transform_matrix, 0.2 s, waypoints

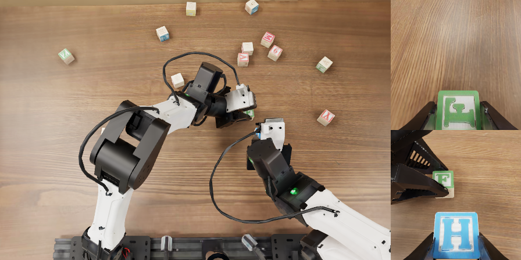R 272 -136 88, 77 2 -63, 3 -100 1, 29. L 365 -109 32, 4 -83 -56, -100 -6 2, 30. Camera 25 27 895, 32 1 -95, -1 -100 -1
right matrix: 0.633 0.029 0.774 0.272 0.025 -1.000 0.016 -0.136 0.774 0.009 -0.633 0.088; gripper: 0.029
left matrix: 0.050 -0.998 0.043 0.365 -0.560 -0.064 -0.826 -0.109 0.827 0.017 -0.562 0.032; gripper: 0.030

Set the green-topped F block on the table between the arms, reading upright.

right matrix: 0.633 0.028 0.774 0.272 0.025 -1.000 0.016 -0.136 0.774 0.009 -0.633 0.088; gripper: 0.000
left matrix: 0.028 -0.999 0.027 0.364 -0.543 -0.038 -0.839 -0.112 0.840 0.008 -0.543 0.029; gripper: 0.000
